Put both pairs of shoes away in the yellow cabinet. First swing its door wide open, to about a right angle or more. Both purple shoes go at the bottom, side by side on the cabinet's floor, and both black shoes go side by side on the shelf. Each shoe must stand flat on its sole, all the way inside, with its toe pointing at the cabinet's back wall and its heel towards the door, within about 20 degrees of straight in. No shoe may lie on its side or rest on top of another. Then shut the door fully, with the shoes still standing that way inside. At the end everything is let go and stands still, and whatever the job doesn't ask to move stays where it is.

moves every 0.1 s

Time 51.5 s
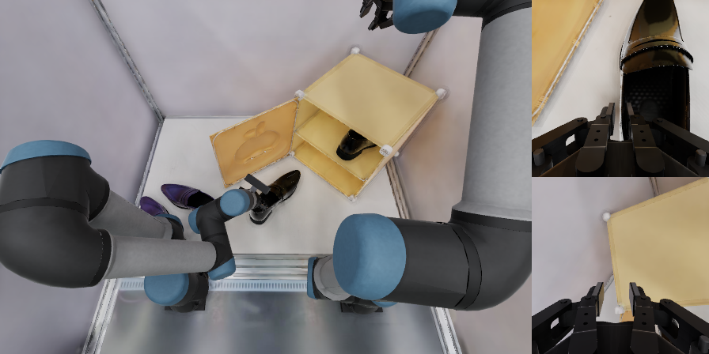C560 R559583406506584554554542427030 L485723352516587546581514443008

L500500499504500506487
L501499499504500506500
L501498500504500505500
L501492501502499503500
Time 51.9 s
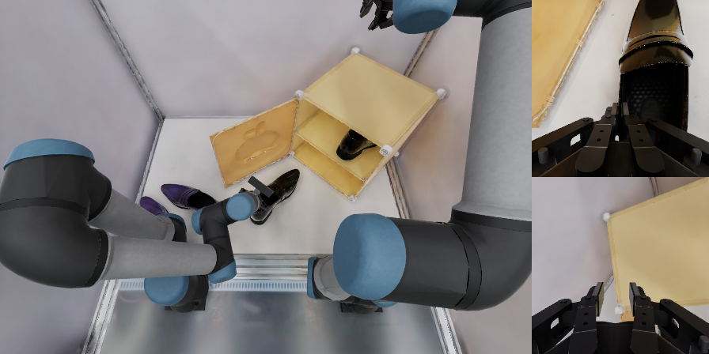C560 R559583406506584554554542427030 L485723352510586549580523444004

L501486501
L502481501
L502481501
L503487501
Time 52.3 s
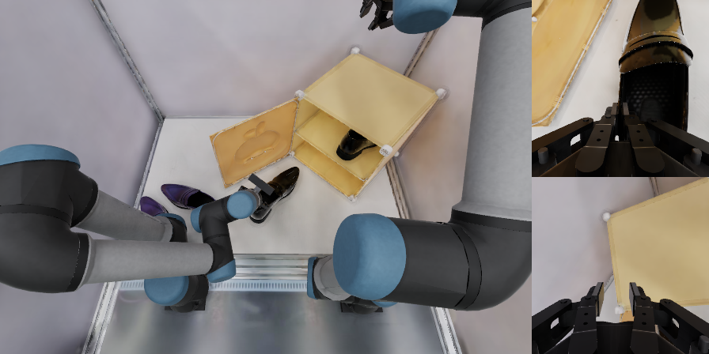C560 R559583406506584554554542427030 L485718352509586550580524445004

L502493501
L502497501
L502497501
L502497501
L502497501
L502498501
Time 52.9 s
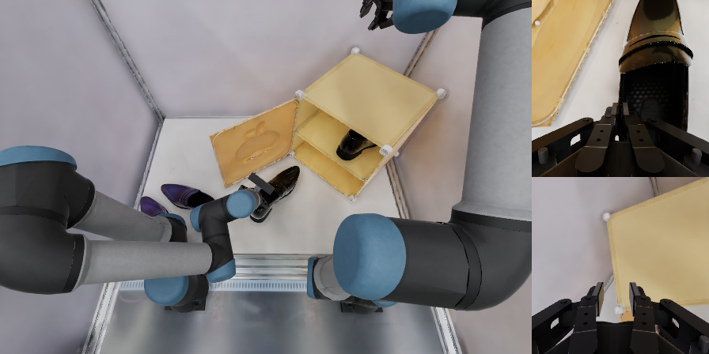C560 R559583406506584554554542427030 L485717352509586550580524445004

hold
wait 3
L507481506501501498496
L516436518502503495496
L516392527504504493496
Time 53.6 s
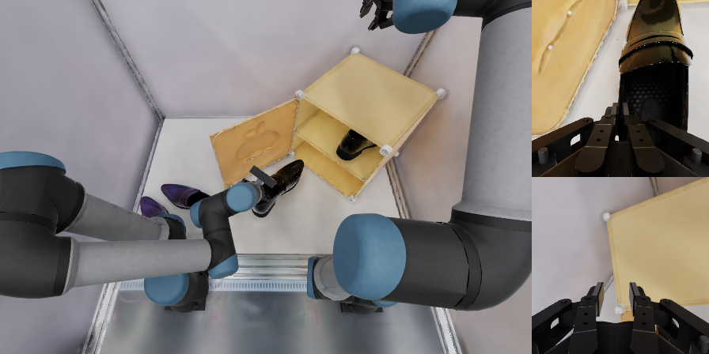C560 R559583406506584554554542427030 L489703356513585551580522444004

L506395523504503493496
L499442511502501496496
L498485502
hold
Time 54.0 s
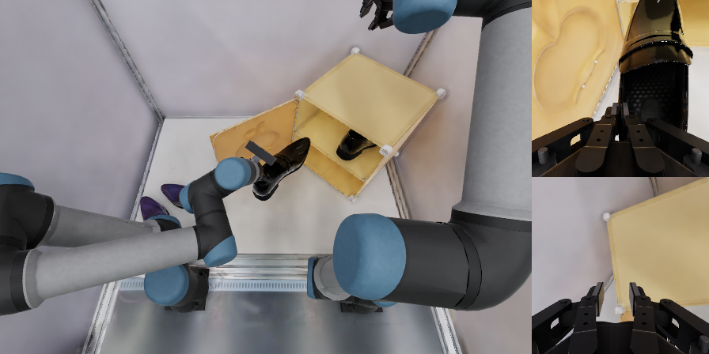C560 R559583406506584554554542427030 L490683360518583553580519443004

hold
hold
L503499503
L515493510
L531485521500500501496
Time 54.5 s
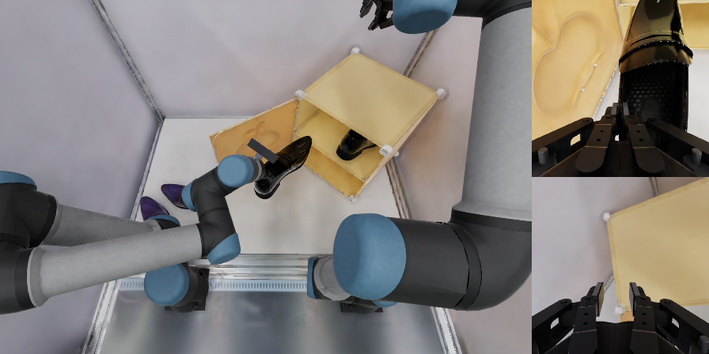C560 R559583406506584554554542427030 L493681362518583553580519443004

L548480533499501502496
L559481545
L566486554498501502496
L567494560
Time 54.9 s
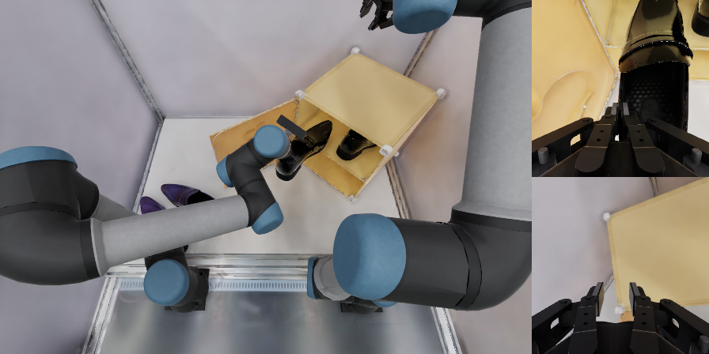C560 R559583406506584554554542427030 L512675376517584552579520442004

L565502564498500502496
L559510563
L549515557
L537516546499501501496
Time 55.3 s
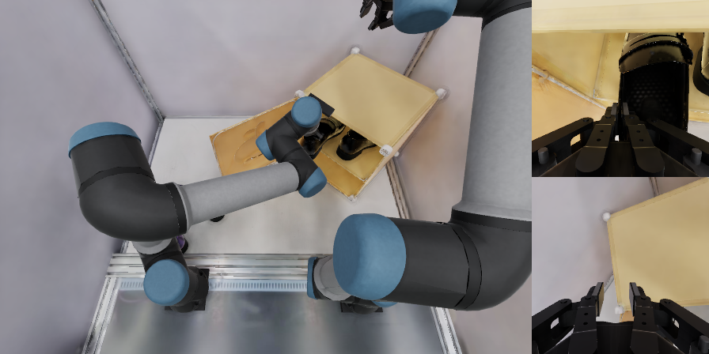C560 R559583406506584554554542427030 L536677400516585551579520442004

L522513530
L509507513
L502503503
hold
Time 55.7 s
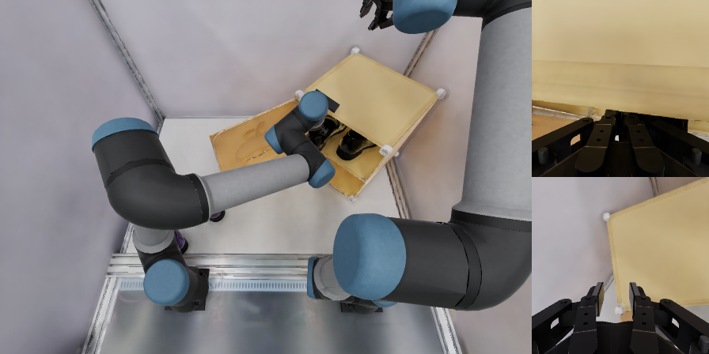C560 R559583406506584554554542427030 L540679406516585550578520441004

hold
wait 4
L499501500498500497526
L499501500495500494526
L499500500494501492526
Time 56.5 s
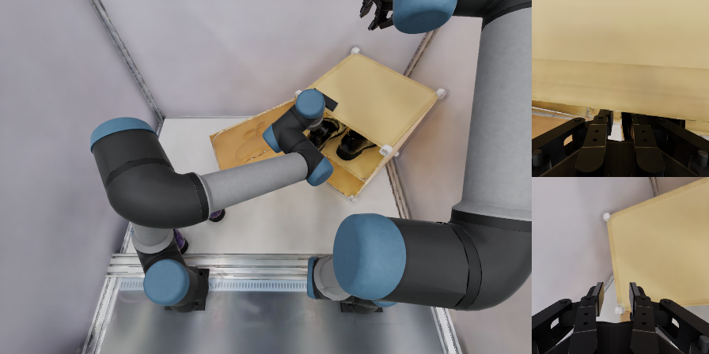C560 R559583406506584554554542427030 L540680406520586547579515440022

L499500500495501493514
L499499500498500496500
hold
hold
